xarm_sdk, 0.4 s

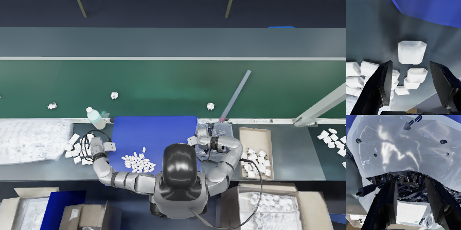R 257 -158 39, 3 -25 -97, 99 11 0, 36. L 197 447 21, -6 24 -97, -96 -29 -1, 51. Camera -125 38 1122, 47 -1 -88, 0 -100 1
right.set_servo_cartesian([257.5, -157.8, 38.9, -179.9, 14.6, 96.2])
right.set_gripper_position(387)
left.set_servo_cartesian([197.1, 446.5, 20.5, -179.6, 14.4, -73.3])
left.set_gripper_position(541)

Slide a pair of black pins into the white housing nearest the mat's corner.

right.set_servo_cartesian([256.3, -158.8, 29.0, -179.6, 15.0, 96.6])
right.set_gripper_position(374)
left.set_servo_cartesian([196.1, 445.1, 8.0, -180.2, 14.4, -73.8])
left.set_gripper_position(530)
